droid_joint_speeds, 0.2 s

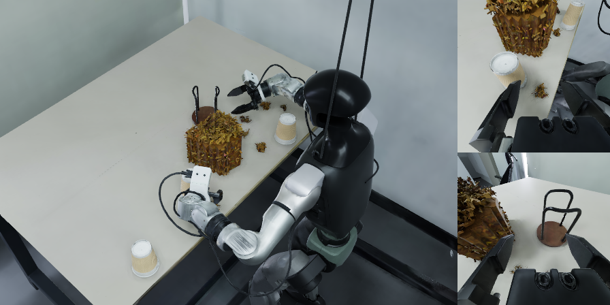R joints -55 -29 -1 50 10 13 58, 436 -132 99, 62 70 -37, 74 -67 -3, 82. L joints -8 74 -1 -3 -42 18 -61, 258 184 92, 34 -74 -58, -90 -44 4, 65. Camera -321 786 1145, 44 -52 -73, -76 -65 0

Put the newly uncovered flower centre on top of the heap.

[0.00, 0.00, 0.00, 0.00, 0.00, 0.00, 0.00, 0.00, 0.02, -0.16, -0.11, 0.10, 0.17, -0.19, 0.01, 0.29]
